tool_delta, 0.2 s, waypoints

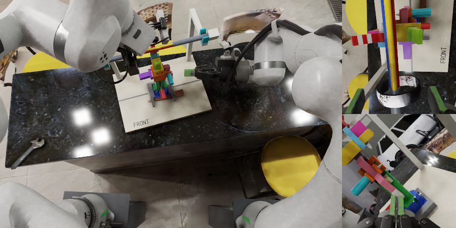R 53 801 435, -100 0 -2, -1 71 71, 0. L -123 612 389, 1 98 19, 24 18 -95, 82. Camera 917, -1 95 32, 100 1 0

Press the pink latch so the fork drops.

R501500501500500500500 L499497435499500500499
